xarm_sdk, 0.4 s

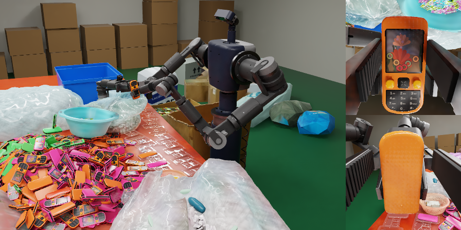R 524 -112 378, -37 92 16, 92 39 -9, 60. L 511 -93 341, 31 -87 -40, 92 37 -9, 44. Camera 946 1676 875, -32 -88 -34, -94 34 0
right.set_servo_cartesian([523.7, -111.8, 378.4, -29.0, -79.8, -38.6])
right.set_gripper_position(679)
left.set_servo_cartesian([510.7, -92.6, 341.1, -166.9, 66.0, 123.9])
left.set_gripper_position(496)

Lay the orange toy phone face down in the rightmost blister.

right.set_servo_cartesian([520.6, -110.4, 378.0, -26.9, -79.4, -41.2])
right.set_gripper_position(688)
left.set_servo_cartesian([510.8, -92.6, 341.1, -167.1, 65.9, 123.7])
left.set_gripper_position(364)
